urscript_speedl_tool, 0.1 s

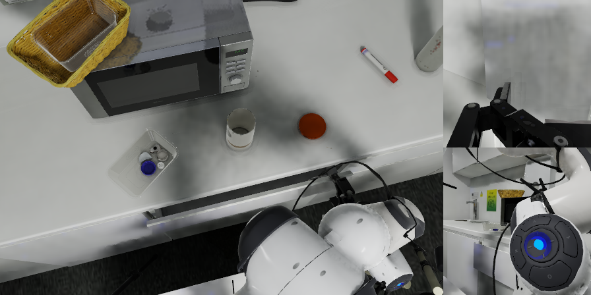R 321 1154 273, -22 57 79, -16 -82 55, 88. Camera 1050, 0 95 32, 100 0 0

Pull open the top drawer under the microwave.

speedl(in_tool([-0.001, -0.089, -0.108, 0.57, -0.01, 0.03]), a=5)
rq_move(0)
